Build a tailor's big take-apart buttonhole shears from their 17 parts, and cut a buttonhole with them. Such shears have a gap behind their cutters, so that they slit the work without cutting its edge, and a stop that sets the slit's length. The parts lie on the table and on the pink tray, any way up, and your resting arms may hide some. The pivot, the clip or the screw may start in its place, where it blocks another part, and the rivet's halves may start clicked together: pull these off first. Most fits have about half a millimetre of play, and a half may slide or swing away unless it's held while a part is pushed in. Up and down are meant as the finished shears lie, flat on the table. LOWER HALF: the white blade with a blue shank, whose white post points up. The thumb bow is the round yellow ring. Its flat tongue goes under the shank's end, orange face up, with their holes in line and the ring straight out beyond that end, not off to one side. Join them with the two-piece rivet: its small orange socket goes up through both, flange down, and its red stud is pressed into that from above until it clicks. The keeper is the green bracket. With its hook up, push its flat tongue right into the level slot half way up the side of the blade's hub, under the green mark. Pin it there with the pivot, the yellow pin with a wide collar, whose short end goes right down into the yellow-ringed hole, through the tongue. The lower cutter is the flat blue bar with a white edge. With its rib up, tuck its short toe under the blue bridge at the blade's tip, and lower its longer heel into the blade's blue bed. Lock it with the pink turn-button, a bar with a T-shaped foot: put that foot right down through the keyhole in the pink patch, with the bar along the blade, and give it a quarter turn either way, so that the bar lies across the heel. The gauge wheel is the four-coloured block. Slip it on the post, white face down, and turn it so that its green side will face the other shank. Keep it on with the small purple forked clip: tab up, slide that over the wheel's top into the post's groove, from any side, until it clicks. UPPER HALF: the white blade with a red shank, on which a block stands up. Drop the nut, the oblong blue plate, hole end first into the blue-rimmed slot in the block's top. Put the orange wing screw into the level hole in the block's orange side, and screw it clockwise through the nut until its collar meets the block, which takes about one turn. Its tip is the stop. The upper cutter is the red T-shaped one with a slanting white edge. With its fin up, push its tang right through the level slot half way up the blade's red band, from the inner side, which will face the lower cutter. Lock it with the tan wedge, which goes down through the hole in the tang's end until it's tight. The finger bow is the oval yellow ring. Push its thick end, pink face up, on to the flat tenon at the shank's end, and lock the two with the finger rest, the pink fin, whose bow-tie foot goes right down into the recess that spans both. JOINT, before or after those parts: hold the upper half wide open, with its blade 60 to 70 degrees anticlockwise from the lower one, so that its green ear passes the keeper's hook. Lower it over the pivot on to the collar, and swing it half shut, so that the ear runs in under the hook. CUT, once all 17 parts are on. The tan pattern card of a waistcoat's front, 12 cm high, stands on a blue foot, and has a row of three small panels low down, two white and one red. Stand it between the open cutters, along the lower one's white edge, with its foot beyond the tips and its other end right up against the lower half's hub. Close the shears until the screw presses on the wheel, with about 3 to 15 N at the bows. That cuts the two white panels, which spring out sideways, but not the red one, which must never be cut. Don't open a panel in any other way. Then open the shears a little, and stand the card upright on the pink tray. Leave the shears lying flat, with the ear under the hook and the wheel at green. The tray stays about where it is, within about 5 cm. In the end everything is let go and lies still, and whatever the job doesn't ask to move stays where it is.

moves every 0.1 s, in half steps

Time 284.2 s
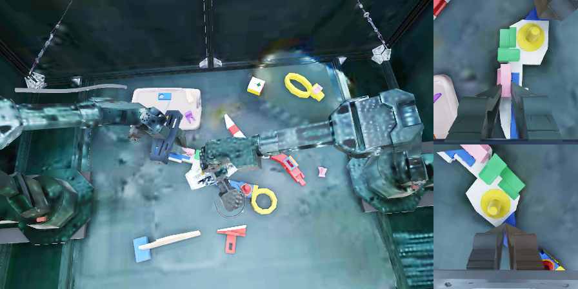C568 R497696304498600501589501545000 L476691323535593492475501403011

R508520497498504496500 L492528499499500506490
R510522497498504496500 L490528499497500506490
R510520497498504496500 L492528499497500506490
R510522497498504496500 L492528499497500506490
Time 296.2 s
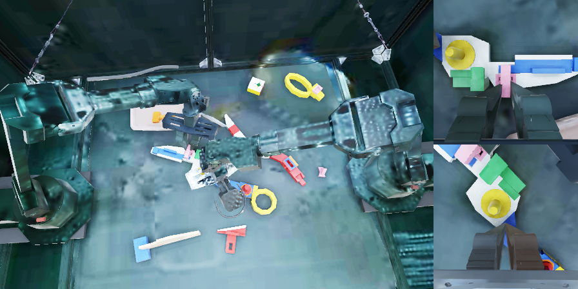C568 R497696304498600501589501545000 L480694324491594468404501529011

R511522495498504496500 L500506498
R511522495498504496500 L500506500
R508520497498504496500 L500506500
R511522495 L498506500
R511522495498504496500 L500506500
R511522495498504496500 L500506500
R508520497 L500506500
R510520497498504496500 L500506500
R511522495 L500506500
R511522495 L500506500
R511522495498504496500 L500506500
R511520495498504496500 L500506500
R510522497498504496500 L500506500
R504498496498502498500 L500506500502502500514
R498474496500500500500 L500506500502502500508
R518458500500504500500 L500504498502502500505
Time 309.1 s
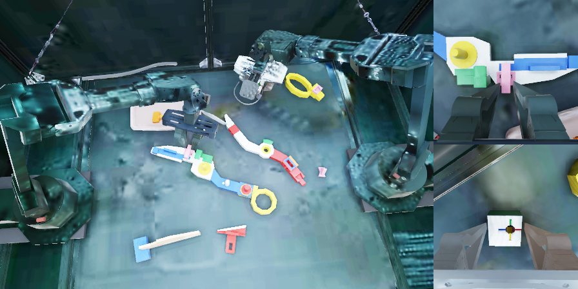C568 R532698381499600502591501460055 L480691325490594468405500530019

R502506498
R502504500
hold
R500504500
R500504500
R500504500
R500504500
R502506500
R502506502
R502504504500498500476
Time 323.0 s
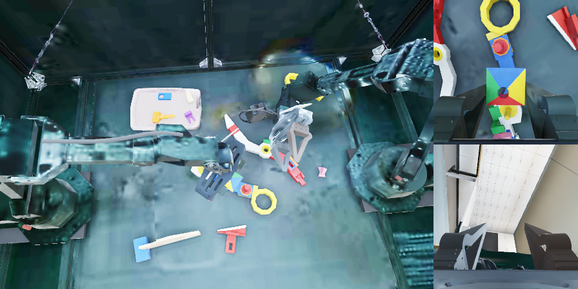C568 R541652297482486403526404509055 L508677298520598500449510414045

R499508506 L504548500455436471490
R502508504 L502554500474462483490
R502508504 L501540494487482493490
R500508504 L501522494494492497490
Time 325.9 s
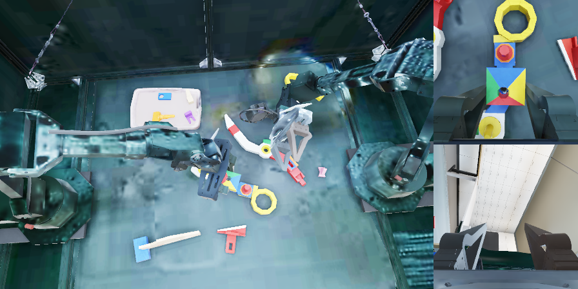C568 R541653298482486403525404509055 L508683298532594491471500404045

L500510498
L500508500
L500506498
L500506498
L500506500
L500506498
L500506500
L500504500
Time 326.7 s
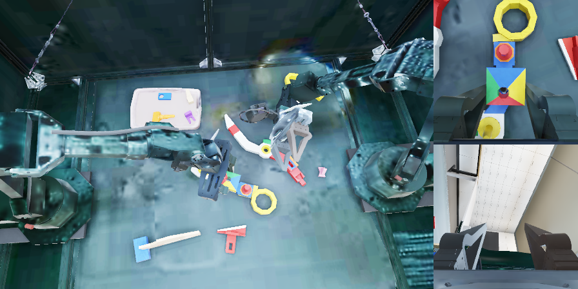C568 R541653298482486403525404509055 L508684298532594490471500404044

hold
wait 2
L500508502
L500514500
L500514502498500498490
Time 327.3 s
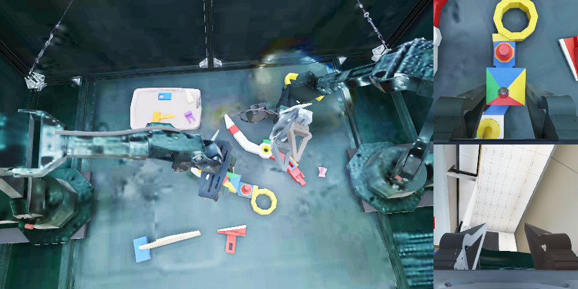C568 R541653298482486403525404509055 L508685298532594490472499404044

L500510500
L498506502
hold
hold
L498502502
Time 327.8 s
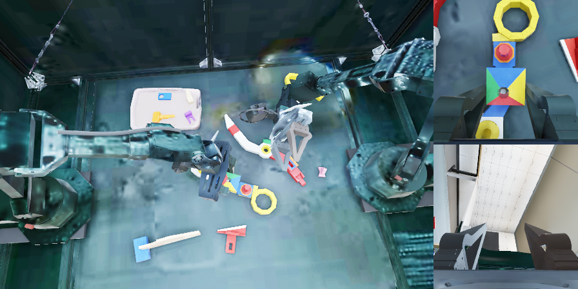C568 R541653298482486403525404509055 L508686298533594489473499404044

hold
hold
hold
hold
hold
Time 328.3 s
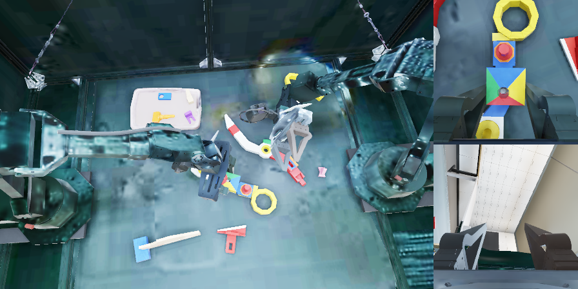C568 R541653298482486403525404509055 L508686298532594489472499404044

L498498502
L498496502
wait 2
L500496498
L500496498
L500496498
L502494498
L500496498
L500496498
L502494498
L502494498
L502494498
L502496498
L502494500
L502496498
L502494500
L502494498
L502506500
L500518498
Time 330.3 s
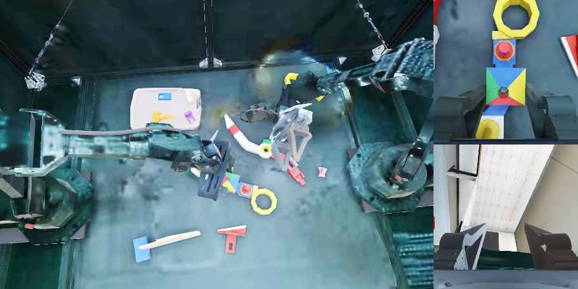C568 R541653298482486403525404509055 L508687298533594490472499404044

L500528498
L500536498
L498528498
L498524498
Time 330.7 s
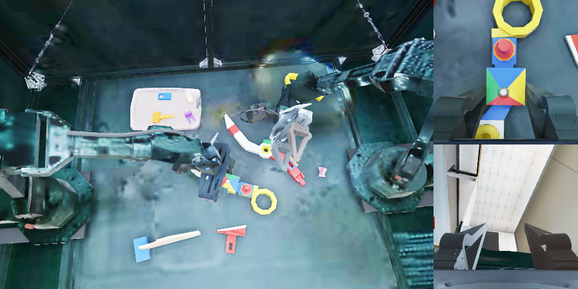C568 R541653298482486403525404509055 L508691298533594490472499404044

L500524498
L500526498
L498520498
L498520498
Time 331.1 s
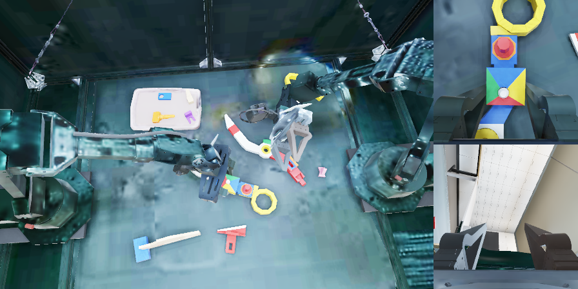C568 R541653298482486403525404509055 L508693298533594490472499404044

L498520500
L496522500
L496520500
L496516500
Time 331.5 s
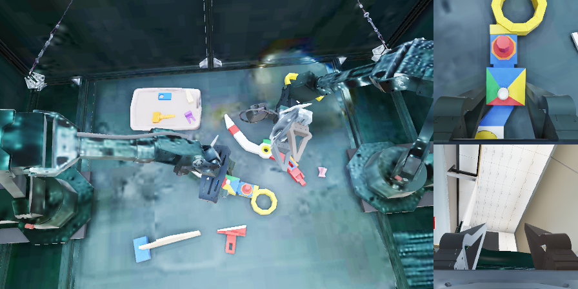C568 R541653298481486403525404509055 L508695298534594489472499404044

L494516499
L496516500
L494516497
L494516497
L494516497
L494516499
L494516497
L494516499
L494516497
L494516499
L494516497
L494516499
L494516499
L494516499
L496514498
L496514500
L494516499
L496514498
L494520499
L490528499
L492526499
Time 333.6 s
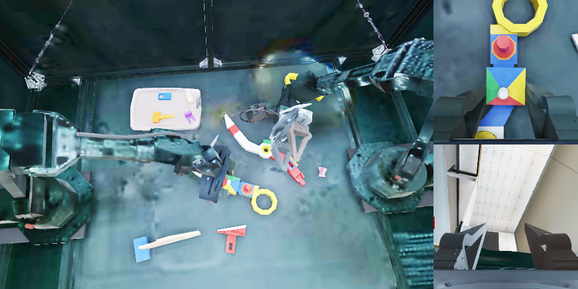C568 R541653298481486403525404509055 L509695298535593489472500404044

L492524499
L490522499
L490522499
L492522499
L490522499
L490522499
L490522499
L490522499
L490522499
L490522499
L490522499
L490522499
L490522499
L490522499
L496512500500500502490
L502502500500500500490
L500504500500500500514
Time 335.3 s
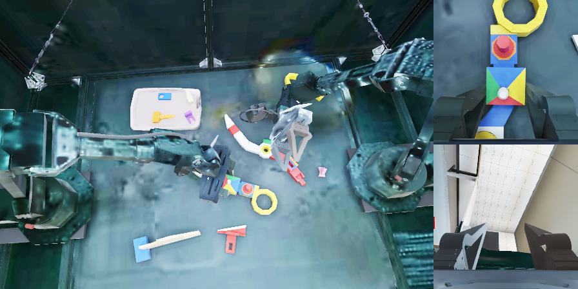C568 R541653298481486403525404509055 L509695298535593489472500404045

L498506500500500502511
L498506500500500502508
hold
hold
hold
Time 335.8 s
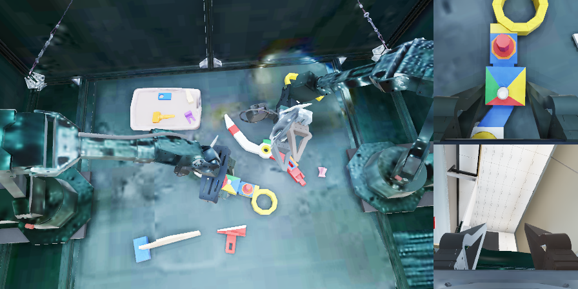C568 R541653298481486403525404509055 L508695298535593489472500404054

R502512516512492505486
R504524535525484511486
R504544557544472521492 L498484500
R503560571555464528500 L498464502
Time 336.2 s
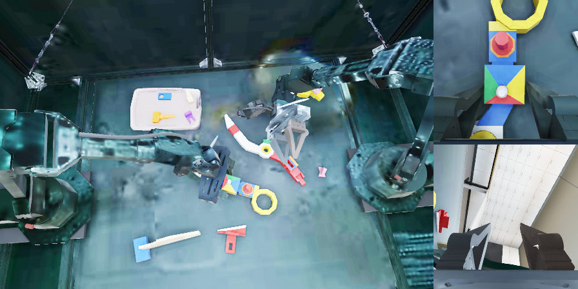C568 R543657302491498400530405500042 L508696298534593489472499404054

R496570578563456535500 L502436500
R490574579565454537500 L510412499
R477574582566450541500 L533386489501500494500
R467574585566448543500 L551372477501502494500
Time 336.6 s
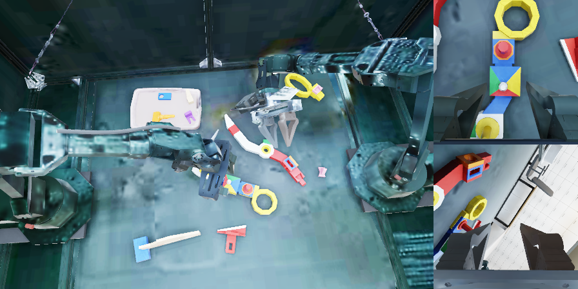C568 R542672318516540410557422476042 L509683298532594489473498404054

R453568582564446545500 L525378448503502494500
R443562583564444545500 L492390423
R427552581564442547500 L444428418501504494500
R414544578564440547500 L407466424
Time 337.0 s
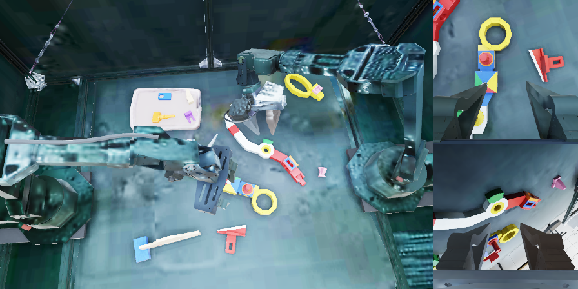C568 R533684332527574439584451478042 L505669287533594489472499404054

R397530568563438549500 L388494440
R385520561563438549500 L385506448
R371504547561436549500 L406502456
R360492536561434549500 L427496462
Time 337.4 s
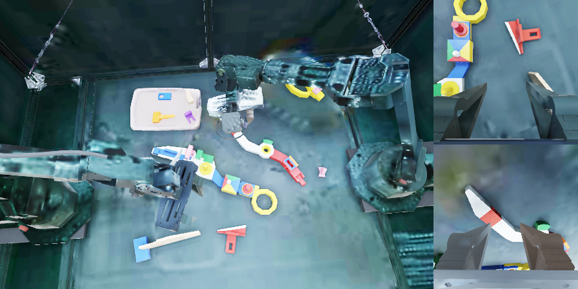C568 R517690342521594474597478499042 L488670280534594489472499404054

R354476515562436547500 L462492476
R350464497560436544500 L483496486
R354458475556440540500 L495500493
R361454460552444538500 L498498496
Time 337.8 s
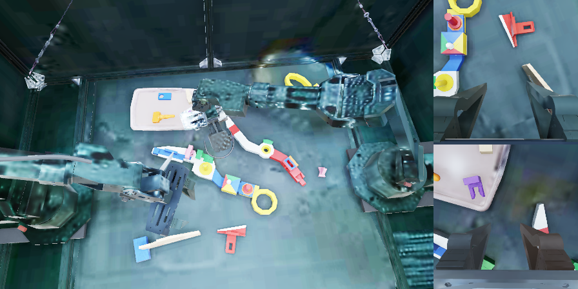C568 R491687342497599516593496538042 L483669277534593489471499404054

R391466461539460530500 L500496496
R419480464530470523500 L501496494
R452484481516484516500 L501498494
R472482495509494511500 L501498494
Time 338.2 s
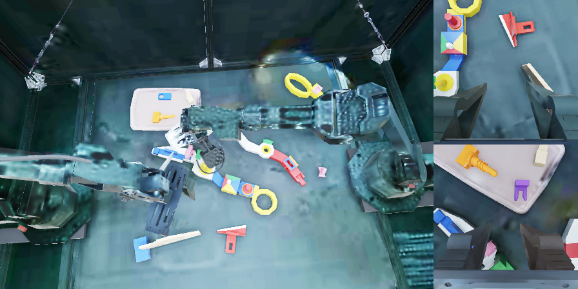C568 R480687336484595528585498553042 L483669277534593489471499404054

R484480502503500508500 L501496494
R486480503503500506500 L501498494
R488480503501502506500 L501498494
R488478503501502506500 L501498494
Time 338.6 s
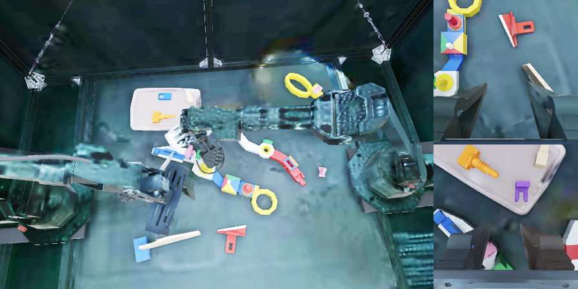C568 R479687336484594529585498553042 L483669277534593489471499404054

R488480503501502506500 L500498496
R488480503501500506500 L500496496
R488478503503500508500 L500498496
R488478501501500508500 L501498494
R488478501501502506500 L501496494
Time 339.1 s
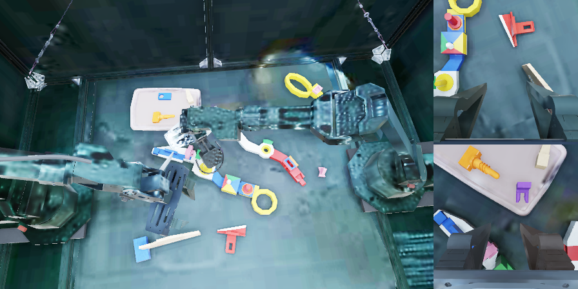C568 R479687336483594529584498553042 L483669277534593489471499404054

R490478503501502506500 L501496494
R490480501501502506500 L501498494
R488480501501500506500 L501498494
R488480501501500506500 L500498496
R486480523503500506500 L501496494
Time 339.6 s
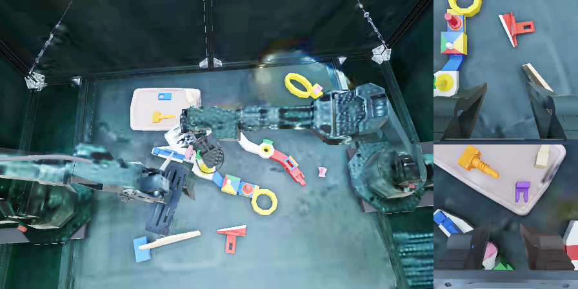C568 R479687336484594529584498554042 L483669277534593489471499404054

R485482545503502506500 L500498496
R483486565501502506500 L501498494
R484488575501502508500 L501496494
R485494571501502508500 L501498494
